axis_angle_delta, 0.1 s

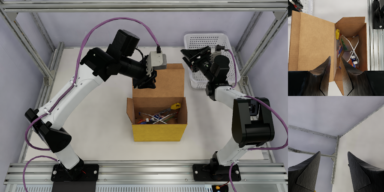R 473 -180 255, 89 45 -2, 13 -31 -94, 56. L 255 -31 341, 7 -81 -58, -100 -3 -7, 19. Camera -167 1 954, 51 1 -86, 0 -100 -1

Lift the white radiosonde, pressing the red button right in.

right position: 0.0 0.0 0.0; rotation: 0.60 -0.58 0.55 0.1; gripper: 5.6
left position: 1.5 6.0 -1.1; rotation: -0.65 0.59 0.48 12.8
